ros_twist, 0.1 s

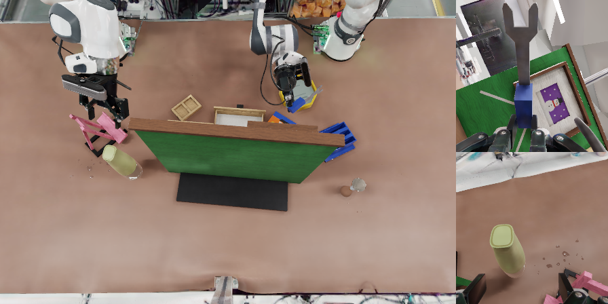R 495 -372 271, 54 -23 -81, -32 -94 5, 85. L 403 231 205, 96 -1 29, -27 -37 89, 17. Camera 870 30 1042, -34 -1 -94, 0 100 -2

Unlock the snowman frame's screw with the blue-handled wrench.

right_twist: {linear: {x: 0.000, y: 0.000, z: 0.000}, angular: {x: 0.00, y: 0.00, z: 0.00}}
right_gripper: {position: 0.085}
left_twist: {linear: {x: -0.039, y: -0.059, z: 0.004}, angular: {x: -1.42, y: -0.30, z: 0.48}}
left_gripper: {position: 0.000}
